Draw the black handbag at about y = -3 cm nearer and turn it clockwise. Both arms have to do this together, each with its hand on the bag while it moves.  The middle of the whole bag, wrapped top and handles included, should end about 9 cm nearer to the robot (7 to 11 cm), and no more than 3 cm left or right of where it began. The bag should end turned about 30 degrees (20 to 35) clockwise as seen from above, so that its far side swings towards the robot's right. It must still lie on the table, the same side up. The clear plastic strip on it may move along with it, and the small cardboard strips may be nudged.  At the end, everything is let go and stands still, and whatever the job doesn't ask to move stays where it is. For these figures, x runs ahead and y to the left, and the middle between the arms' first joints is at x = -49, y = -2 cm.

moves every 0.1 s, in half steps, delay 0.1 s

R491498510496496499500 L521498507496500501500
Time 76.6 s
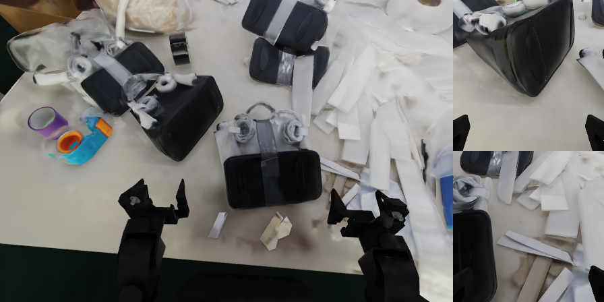C567 R573634281504536593600500496099e579645166 L456634288502536593600499498099e445645173

R481496520490492500500 L541494509490498500500
R463482543484486498500 L588480527486500499500
R451478561480480497500 L623472537482502498500
R444480573476476497500 L648472544479502495500
R444490573473476494500 L650480545474500496500
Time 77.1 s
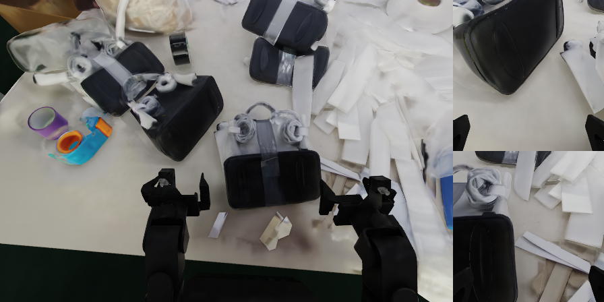C567 R563631290492552585600500510099e579644180 L474632293497552585600502502099e456645186

R448494572475476494500 L650488543474502496500e572474607
R452500565474478496500 L638492540474502498500e552466604
R478504540484490496500e504478561 L578498526487506505500e513476567
R483506531488492497500 L560502518490502500500
R489512512490494498500e503490521 L534506504494500501500e498488528
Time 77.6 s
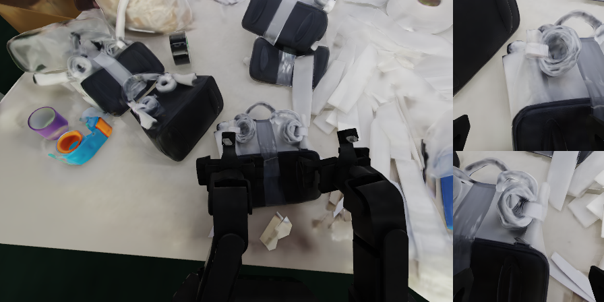C567 R553629302481566573597500525099e580639202 L500630300499567574600499502099e471640207

R484506525490492498500 L551504512491502502500e507480543
R485500521490494498500 L546492513493504503500
R489500522492494498500 L532494514
R493504511 L520500503e495490519
R499506504 L513502499e490494516
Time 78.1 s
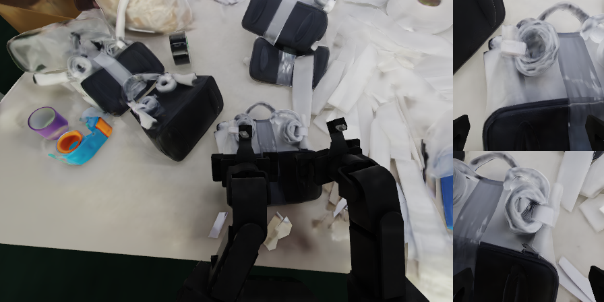C567 R550630306479570569596500529099e580636207 L508631302499571571600499503099e472637212

R500506502 L503496503
R500504502 L495500503
hold
hold
hold
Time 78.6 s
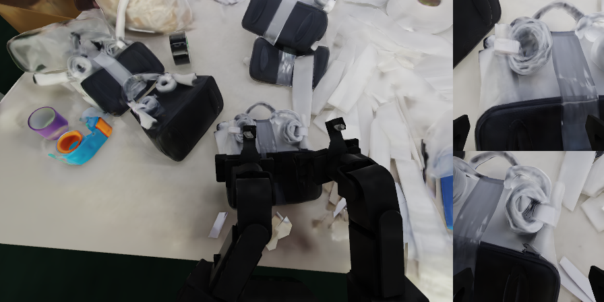C567 R550630306479570568596500529099e580636208 L508630302499570571600500502099e472636214

hold
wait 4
R489506528496502499500 L498506536494500501500
R481514557493502496500 L497512573490500500500
R471518573490500498500 L488514596489498502500
R465522570490500500500 L489520592490498500500e482446580
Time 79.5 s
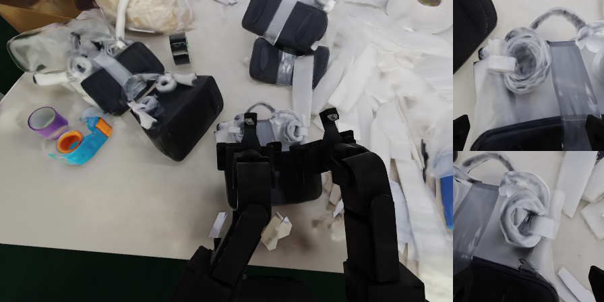C567 R548631315480573566596499529099e579633214 L508630314500573569600500500099e471632222

R477544556490502500500 L491544568488498499500e476458558
R484558543490500500500 L478554552491500510500
R492560525492500498500 L492558527491500502500
R494548515 L497554512494498501500
R490530508 L499536504e490494508
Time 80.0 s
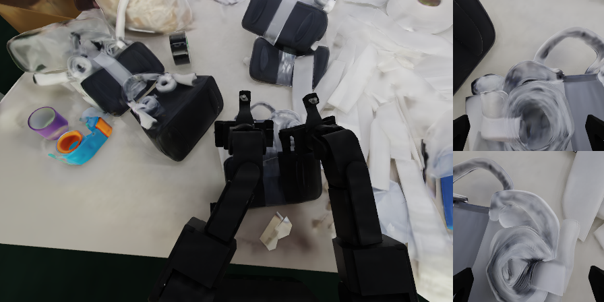C567 R545641325482576563596500528099e576627223 L506640327498576566600501501099e468624233

R490518506e504494507 L502526500e484494509
R491506504500500502460e504494507 L497508503501502504460
R498502501498500500460 L500502502500500500460
R499502498500498500460 L509500498500502500460
R497502497500498500460 L511500498500502498460
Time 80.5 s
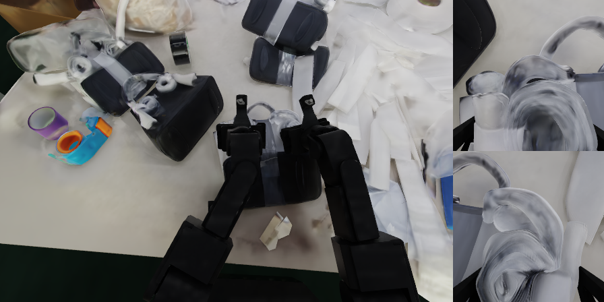C567 R544643327482576562596500528076e577627224 L505643327498577564600501502079e466623234

R497502497500498500460 L511498498500502498460
R495502497500498500460 L509500498500502498460
R499502487500504500490 L508500494500506498490
R499502477500508500490 L509500490500510500490
R501500453500516500490 L513498478500518500490
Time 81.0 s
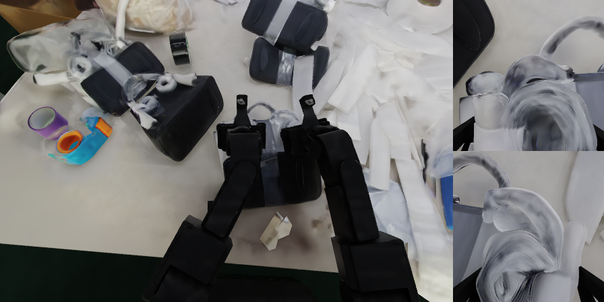C567 R545643326484576562597500525076e576628222 L506643327501577564600501498078e464624233

R499502434502524500490 L515496471500526498490
R494502419503528503490 L513496462502530499490e446512485
R490502409501532504490 L512496458502532499490e442510485
R487504405501534506490 L513496454502536500490
R487502407501532504490e473534432 L513496452500534498490
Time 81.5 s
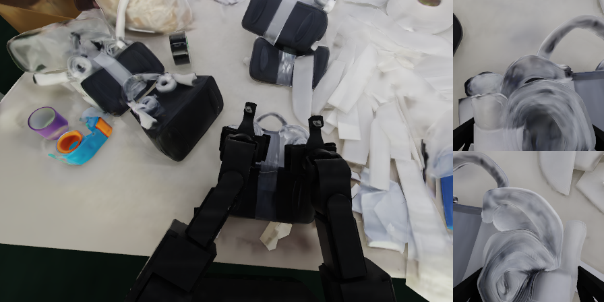C567 R548643308503576565600498497075e570637209 L511643319519577561595500470077e455625231

R487502415501528504490e481526440 L514496456502530499490
R491502422501524502490 L518496457502526499490
R492502439501520504490 L516496467500520498490
R486504456501512504490 L508496475500514498490
R487502475499506504490e499504487 L503496486502506499490
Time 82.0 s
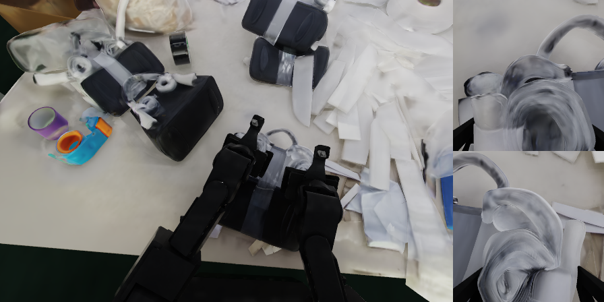C567 R548643293517575563597498477075e565642199 L514643312531577556587500451077e448626228

R490504483e504502493 L502498490
R492502490 L503498495
R494502492 L503498495
R494502492 L503498497
R494502492 L503498497
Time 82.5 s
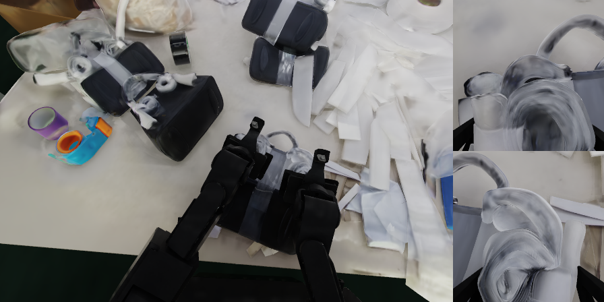C567 R547643292517576563597498475075e565642198 L513643311532577556587500450077e447627228

R494502492
R494502492
R495502495
R495502495
R495502497
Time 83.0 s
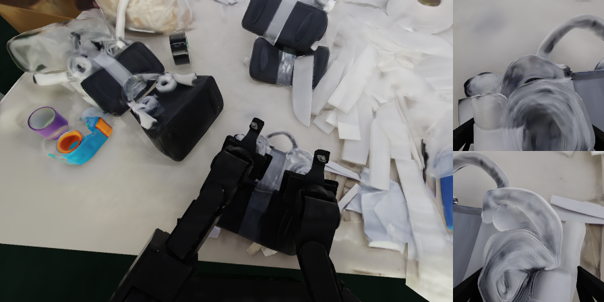C567 R547643292517576563597499475075e565642198 L513643310532577556587500450077e447627227

R495502497
R495502497
R495502497
R495502497
R497502497
R495502497
R495502497
R495502497
R495502497500500502526 L502498500498500500524
R495502497500498502526 L502498500500500500524
R497502497500498500522 L502498500500502500520
R507498504 L492502500
R507498504 L487504503
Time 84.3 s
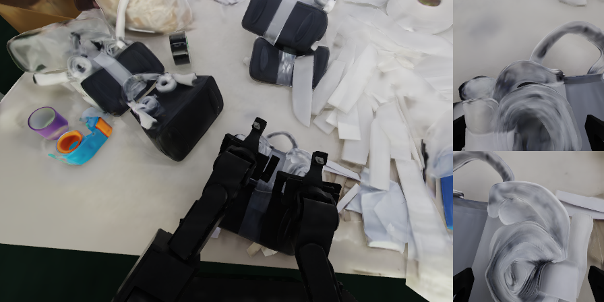C567 R545644291515577563597501476099e564642197 L515642310533576556587499450099e448627227

R507500504 L491502502
R505500503 L491502502
R503484503502502499500 L491488502502500500500
R503470503507502497500 L493472503504498499500
R497438495517500498500 L494442492514500493500
R493416486524500495500 L493422484521500488500
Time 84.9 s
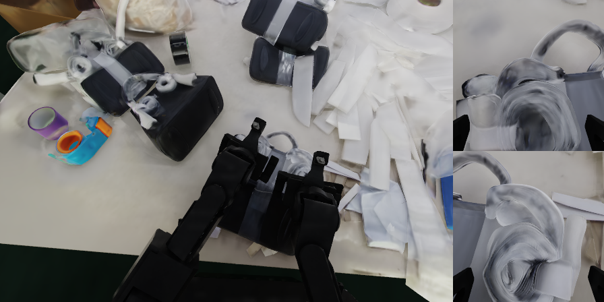C567 R547640290518574565597499475099e565643195 L515638309534574558586500449099e446628225

R492430455525492498500e525508471 L467434455517494490500
R497460423518484500500e544516436 L448468422509490496500
R514482411513484497500 L444486413507490497500
R522478421515488497500 L452478423507492496500
R510472447513490497500 L465472449507494496500
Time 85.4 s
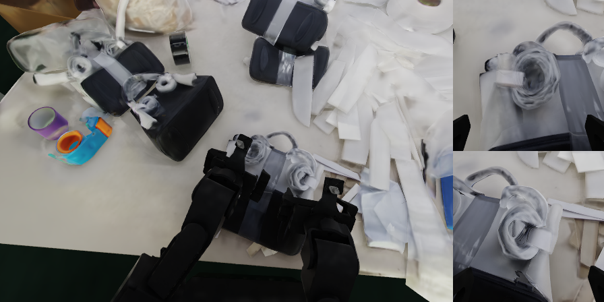C567 R546629275512563577599501484099e570645186 L505629294533568566590500455099e440633216

R505480460509492498500 L475478466507496497500
R506488483506496499500 L485490484
R506496491 L491498494
R505498497 L492498500
R504496499 L492500500
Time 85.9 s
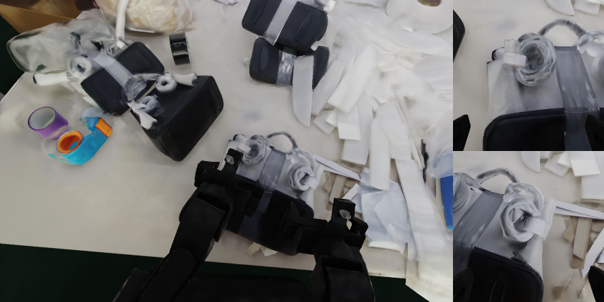C567 R546627270509560580599501487099e574646179 L503626290533565568590500456099e437634211

R504496499 L492500500
R504496499 L492500500
R504498499 L494500501
hold
hold
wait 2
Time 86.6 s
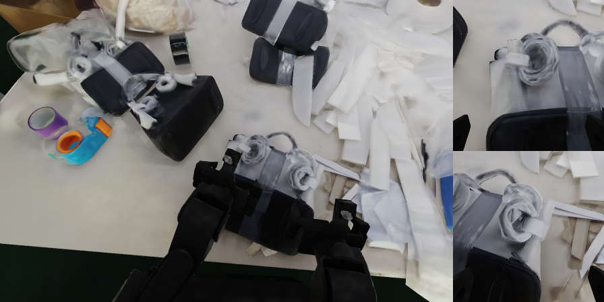C567 R547627270509560580599501488099e575645179 L502626290533565568590500457099e437634211

hold
hold
hold
hold
hold
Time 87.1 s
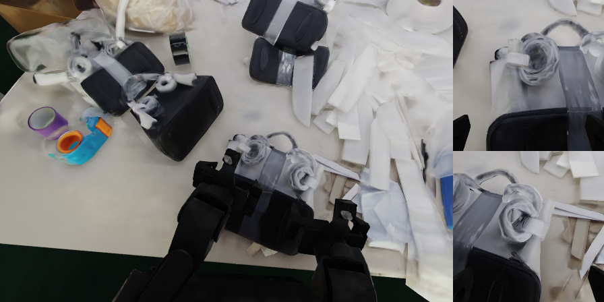C567 R547627270509560580599501488099e575645179 L502626290533565568590500457099e437634211

hold
hold
hold
hold
hold
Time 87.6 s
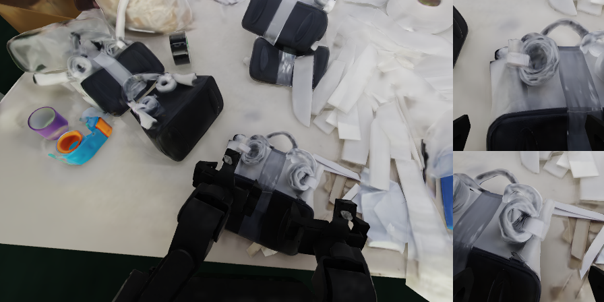C567 R547627270509560580599501488099e575645179 L502626290533565568590500457099e437634211

done
